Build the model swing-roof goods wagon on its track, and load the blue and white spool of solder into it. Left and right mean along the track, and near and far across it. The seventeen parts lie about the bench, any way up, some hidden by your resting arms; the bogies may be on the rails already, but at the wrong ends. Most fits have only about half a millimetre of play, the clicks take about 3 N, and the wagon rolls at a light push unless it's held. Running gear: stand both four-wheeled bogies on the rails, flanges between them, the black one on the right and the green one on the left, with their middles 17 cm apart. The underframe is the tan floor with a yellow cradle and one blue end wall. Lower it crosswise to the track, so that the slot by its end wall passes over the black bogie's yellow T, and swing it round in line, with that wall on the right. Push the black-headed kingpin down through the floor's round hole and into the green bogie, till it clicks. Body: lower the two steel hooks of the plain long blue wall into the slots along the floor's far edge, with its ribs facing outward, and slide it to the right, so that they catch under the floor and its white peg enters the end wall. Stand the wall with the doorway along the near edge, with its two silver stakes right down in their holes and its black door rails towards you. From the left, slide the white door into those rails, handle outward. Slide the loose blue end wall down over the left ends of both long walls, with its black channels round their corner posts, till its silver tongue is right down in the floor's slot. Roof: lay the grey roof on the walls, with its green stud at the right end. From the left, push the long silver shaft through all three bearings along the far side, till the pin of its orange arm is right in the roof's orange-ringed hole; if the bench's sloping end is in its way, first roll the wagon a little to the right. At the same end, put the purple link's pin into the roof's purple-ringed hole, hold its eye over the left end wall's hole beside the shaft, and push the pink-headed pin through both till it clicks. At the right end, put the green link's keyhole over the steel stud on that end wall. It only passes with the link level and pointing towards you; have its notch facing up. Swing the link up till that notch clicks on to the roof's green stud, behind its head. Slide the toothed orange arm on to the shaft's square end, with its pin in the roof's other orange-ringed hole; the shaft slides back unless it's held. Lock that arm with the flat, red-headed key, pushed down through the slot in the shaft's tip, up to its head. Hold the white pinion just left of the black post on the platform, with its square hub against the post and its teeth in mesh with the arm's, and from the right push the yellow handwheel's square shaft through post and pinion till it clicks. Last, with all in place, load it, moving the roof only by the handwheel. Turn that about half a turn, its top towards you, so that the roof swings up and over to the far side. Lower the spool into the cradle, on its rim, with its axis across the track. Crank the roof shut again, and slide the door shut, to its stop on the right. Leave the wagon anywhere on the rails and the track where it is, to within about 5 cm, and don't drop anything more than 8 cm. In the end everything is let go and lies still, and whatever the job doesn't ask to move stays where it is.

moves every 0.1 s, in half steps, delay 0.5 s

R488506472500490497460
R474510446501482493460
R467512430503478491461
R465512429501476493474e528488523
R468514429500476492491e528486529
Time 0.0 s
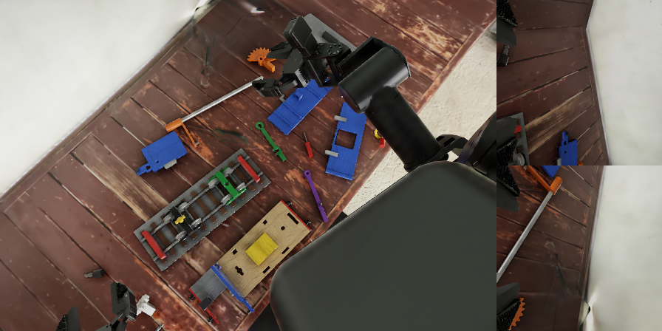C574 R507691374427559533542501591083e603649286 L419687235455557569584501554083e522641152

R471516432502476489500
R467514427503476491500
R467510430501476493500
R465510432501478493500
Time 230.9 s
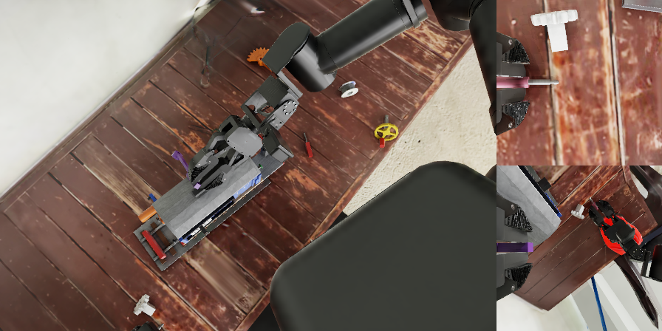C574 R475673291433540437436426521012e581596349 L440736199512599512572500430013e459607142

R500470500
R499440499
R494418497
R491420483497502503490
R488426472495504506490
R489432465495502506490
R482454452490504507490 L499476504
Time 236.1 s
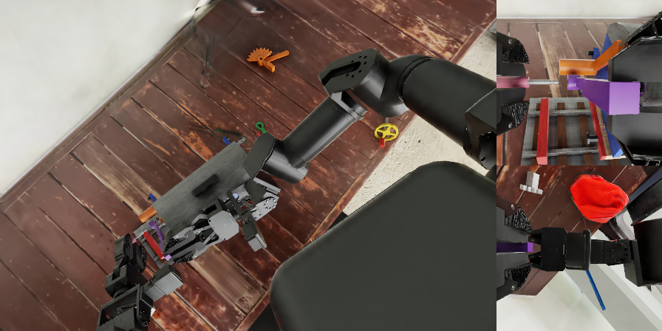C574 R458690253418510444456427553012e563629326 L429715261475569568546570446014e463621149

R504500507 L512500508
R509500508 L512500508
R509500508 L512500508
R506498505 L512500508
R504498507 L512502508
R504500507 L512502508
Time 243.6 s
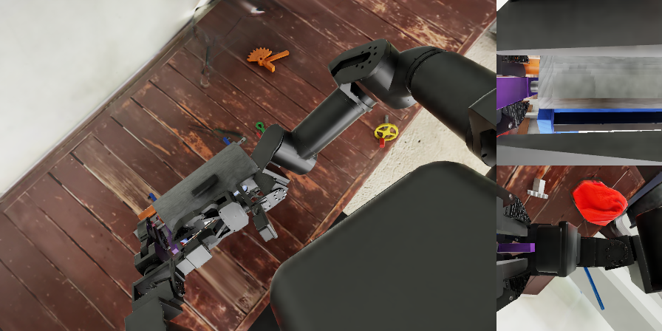C574 R463690257418510443455427551029e567627330 L440715272468569565546571447014e469631156

L510498507
L507498504
L506498503
L506498503
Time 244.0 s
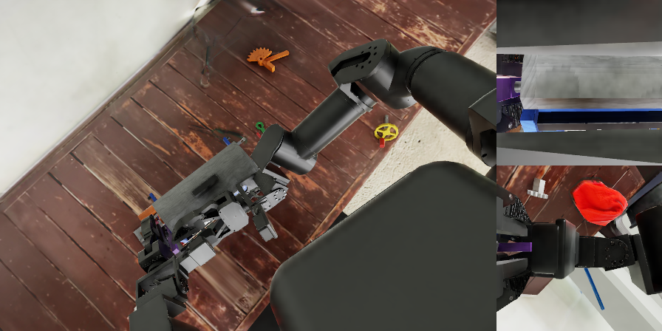C574 R463690257418510443455427551029e567627330 L443715274469569566546571447014e469632157

L506498503
L504498504
L504498504
L503498503
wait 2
L501500501500500500519
L500500500500500500519
L499500499500500500516
L494504495499498501507
L493504493
L494504495
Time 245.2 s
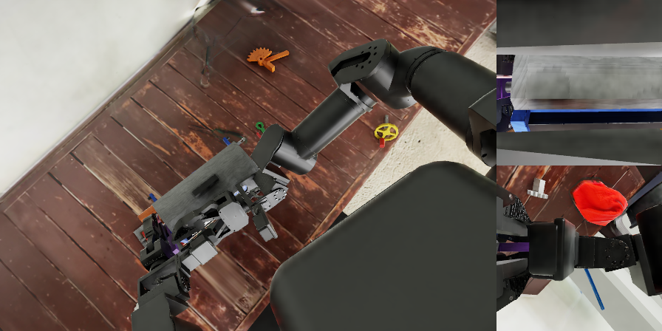C574 R463690257418510443455427551029e567627330 L444715274469569566546571447015e470632157

L494504495
L494504495
L494504495
L496502496
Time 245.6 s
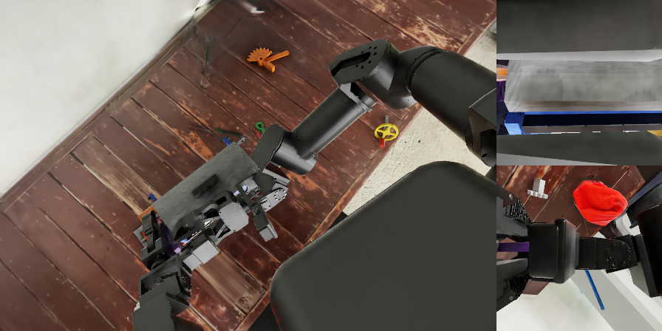C574 R463690257418510443455427551029e567627330 L444714275469568566546572447031e470632157

hold
hold
hold
hold
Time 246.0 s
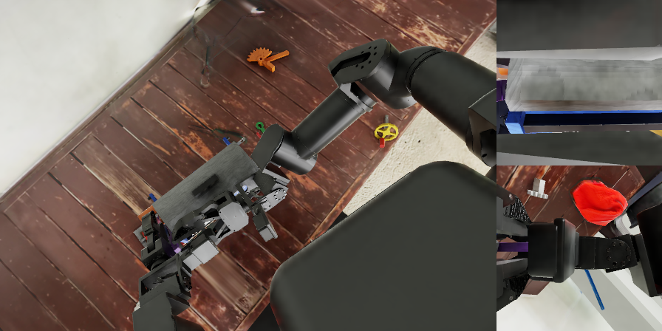C574 R463690257418510443455427551029e567627330 L444715275469568566546572447031e470632157

R523492516 L501476484
R546482533 L501452470
R540484527 L501458476
R536480517 L502452486
R542478520 L505438489
R542482526 L501432493
R539482526499502499500 L501432496
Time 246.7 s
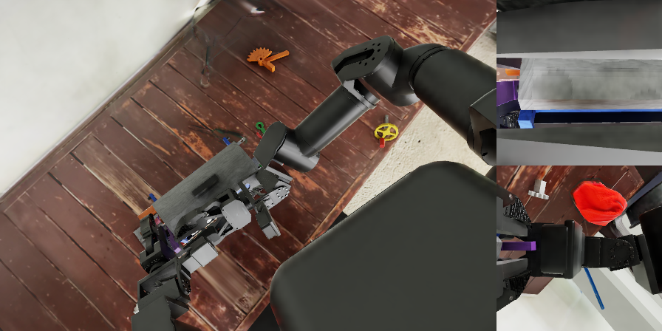C574 R468689261418511444455427551029e570625332 L443710271468569566546571447031e469630154

R542482528496506496500 L503428500
R546484533496506496500e558482511 L502422504
R527488518e538492503 L500450506
R520494519493510493509 L500450514500500497500
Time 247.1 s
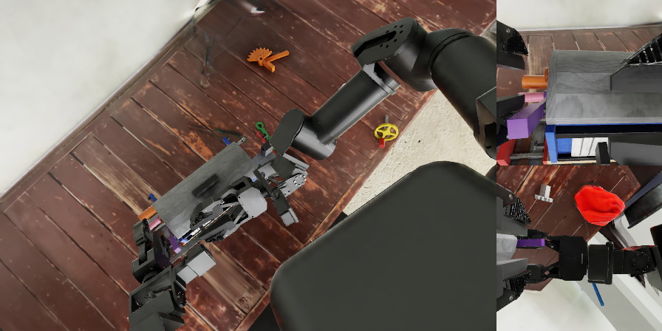C574 R476686266418511444455427551029e579620337 L443699268468569566546571447031e466624149

R526494527490516488509 L506440517498498493500
R536500534490518485507 L502420527501498496500
R536500531488518483500 L511440544497494486500
R538500533488520483500 L519454565494492480500e495560584
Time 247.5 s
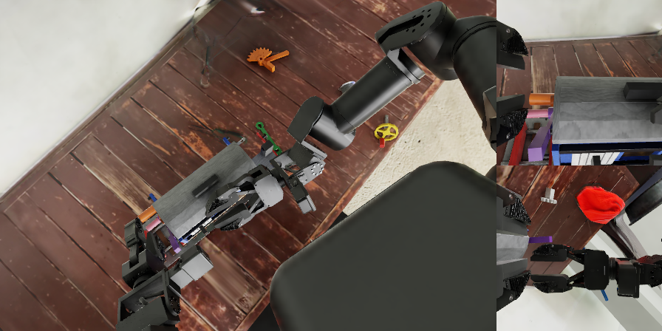C574 R484683273416512446455429554029e588616340 L443687268468569566546572447031e464619147

R536500529490518485500 L522462570497494480500e494556591
R535498527488516486500 L526478566494494480500
R535498530488518486500 L533488564490496482500
R532500530490518485500 L539488564491500483500
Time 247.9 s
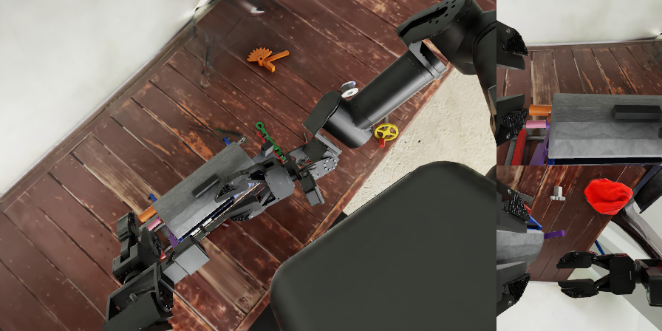C574 R489683281412517457456438565037e596612340 L444677271472574561553565446031e461621153

R535500530488520483500 L543492560488502483500
R536498534487522482500 L548494557485504483500
R530500523490516488500 L538492544490504488500
R529498525488516486500 L539492537487506490500
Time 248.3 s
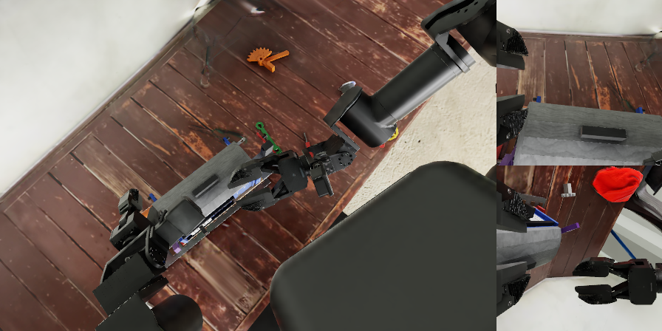C574 R496683289409524468460448575038e605607341 L451673283481582554565552444031e460629170

R537500537485524481500 L552498535478508488500
R541500541485528478500e548462487 L559492534474510489500
R538498536485526478500 L554492524474510492500e493466595
R536496534485526478500 L547496508470510497500e490454589
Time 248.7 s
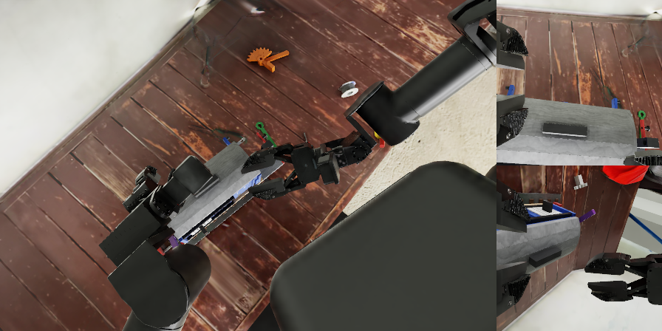C574 R503683296408532478466458584038e613601340 L459673293492588547569539439031e457630190

R534494534484526479500 L541498497466508501500
R531494532484526479500 L526502486466506507500
R526494533487526479500 L518508481468506508500
R525492532487526479500 L508520483478504506500
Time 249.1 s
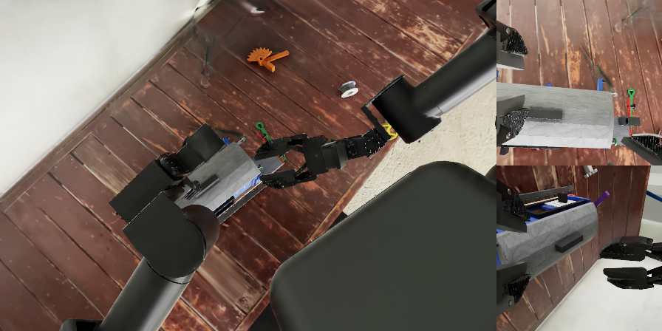C574 R511684305411546492477472593038e621594338 L471673297502595530568520430031e455625207

R524492530485526481500 L504524493489502506500
R521492530487526482500 L503528494e498488511
R519494529488526481500 L504526498e496488507
R516494526487526479500 L501518501
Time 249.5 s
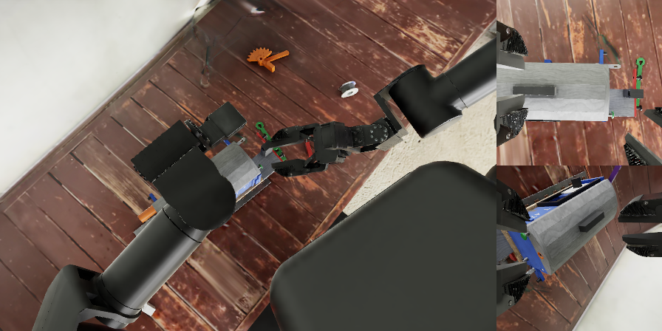C574 R519685313420560503494486599038e626586337 L477674294502600505565503424031e454616221

R515492525487526479500 L503520500
R514494526488524481500 L504514498
R513498524488524481500 L504504498
R511508524488526481500
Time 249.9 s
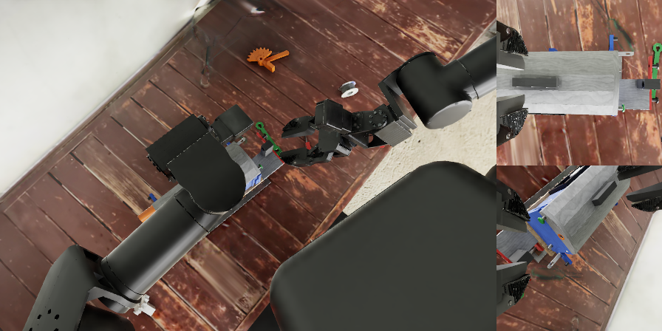C574 R525685319433573511513497599038e629582335 L478680293499600500565501424031e454614225

R509516522488526481500 Le493486504
R509524522488526478500 Le493484504
R508530521488526478500 L500496503
R505538518488524481500
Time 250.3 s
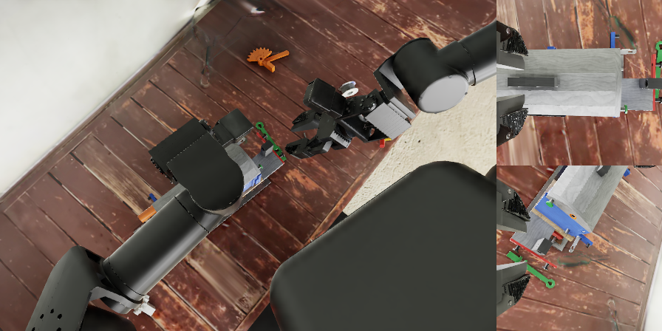C574 R530685324448585514533505594038e628581336 L478682293499600500565500424031e454614225

R508546518487526479500
R508548515487524479500
R503548514490522482500
R503546511491520483500
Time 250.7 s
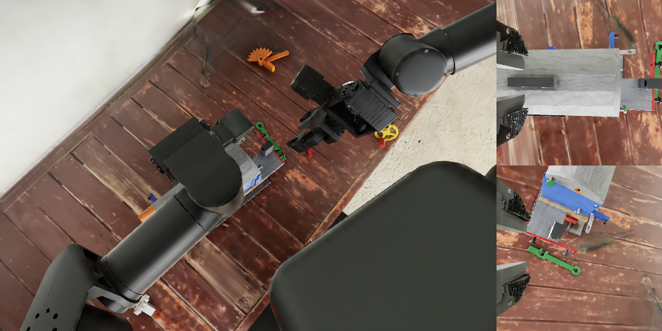C574 R533690327466593513553507585038e622585339 L478682293499600500565501424031e454613226

R504544507491518486500
R509542505491516486500e477536501
R507536504493514487500e480534498
R501522501496508493500 Le494490503
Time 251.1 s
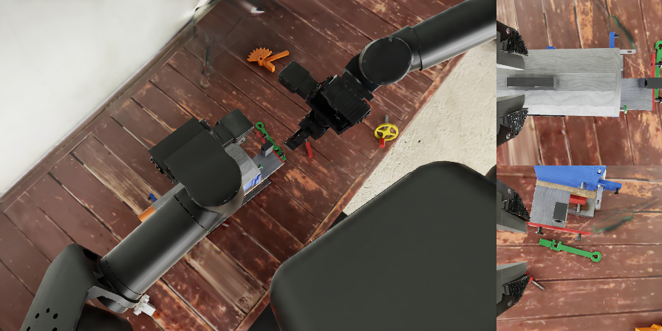C574 R534700330482598508568506573038e615591342 L478683293499600500565500424031e454612226

R501518501497506494500 Le494490503
R503518500496508493500
R503518500496508493500
R503516500497506494500
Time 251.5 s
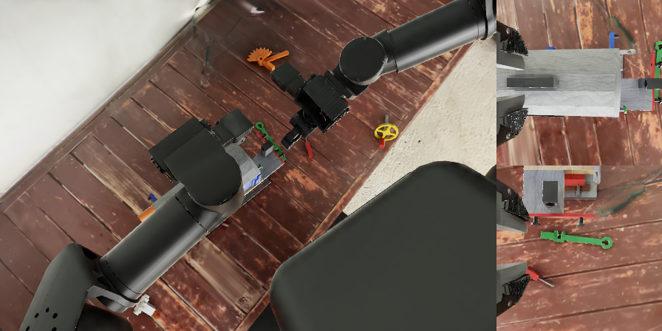C574 R536708331492600504577504564038e609596344 L478683293499600500565500424031e453612226

R503516500497506494500
R504518498497506494500
R504514498498504496500
R503508497
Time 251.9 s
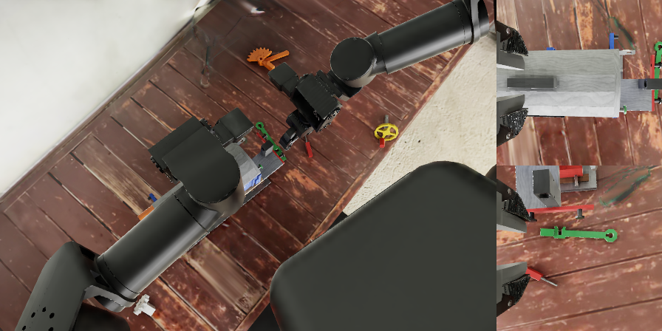C574 R536711332496600501580502560038e607599344 L478682293499600500565501424031e453611226

R501504496
R501502496
R501502496
R501502496
